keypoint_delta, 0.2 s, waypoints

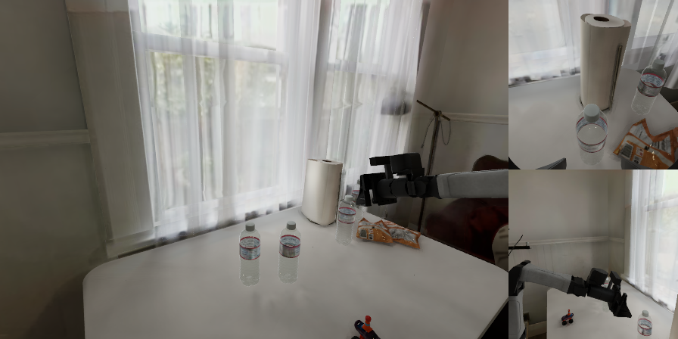R 388 339 781, -25 38 89, 96 -1 28, 63. Camera 551, 0 28 96, 100 -1 0

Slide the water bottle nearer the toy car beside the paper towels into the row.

R501490512488492496495492504
